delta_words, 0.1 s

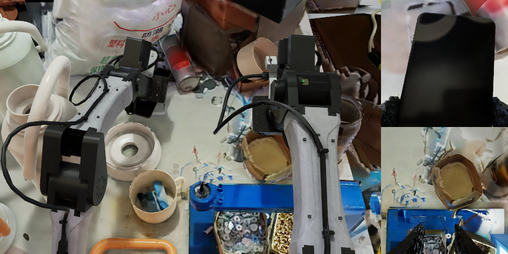R 160 622 446, 0 90 44, 100 0 -1, 29. L -116 800 686, 9 80 60, 99 1 -16, 79. Camera 886, 0 82 57, 100 0 0

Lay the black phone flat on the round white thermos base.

R close 1 L left 3 up 41 near 24 tipaway 1 ccw 9 close 11
